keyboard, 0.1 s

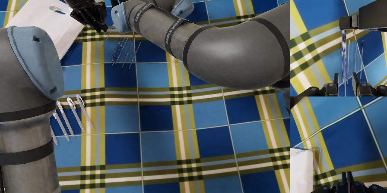R -88 792 801, -48 87 16, 82 50 -27, 6. L -138 763 722, 47 87 -15, 82 -49 -27, 25. Camera 844, 1 86 52, 100 -1 0

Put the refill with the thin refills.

R> x6 L> x1
